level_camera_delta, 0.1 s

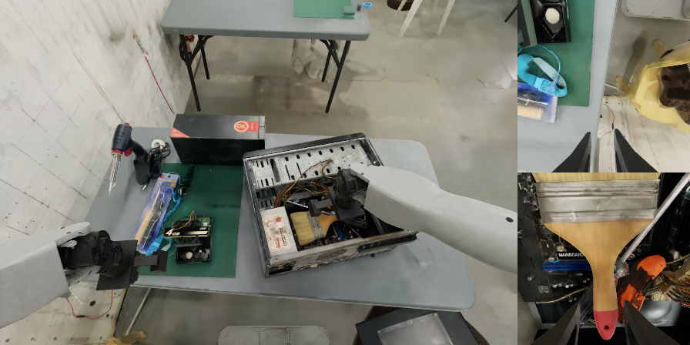R 247 737 316, 10 99 3, -21 -1 98, 35. L -310 663 126, -1 100 0, 7 0 -100, 19. Base. Head 0 58. Camera 840, 0 85 53, 100 1 0

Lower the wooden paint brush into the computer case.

R500501499500500500501 L500500500500500500501 B500500500
